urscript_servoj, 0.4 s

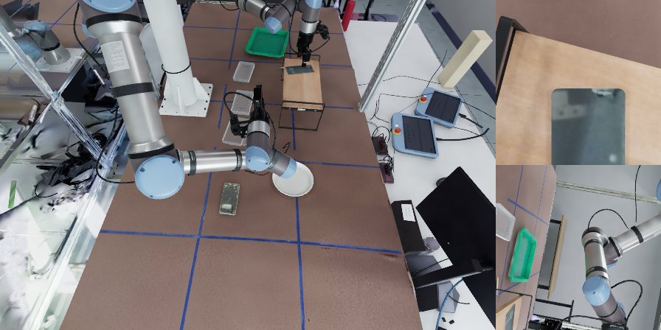R joints 61 -76 78 62 128 -51, 419 -352 350, 0 100 0, -17 0 99, 88. L joints -49 -146 -78 -81 -123 -65, 622 106 201, 0 0 -100, 23 -97 0, 82. Camera 418 -1109 991, -3 56 -83, 100 7 1
servoj([1.0574, -1.3296, 1.3547, 1.0787, 2.2344, -0.8817]) # right
rq_move(0) # right
servoj([-0.8595, -2.5435, -1.3669, -1.4150, -2.1382, -1.1318]) # left
rq_move(17) # left

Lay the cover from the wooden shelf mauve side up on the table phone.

servoj([1.0574, -1.3296, 1.3547, 1.0787, 2.2351, -0.8827]) # right
servoj([-0.8457, -2.5452, -1.2333, -1.5528, -2.1303, -1.1457]) # left
rq_move(20) # left
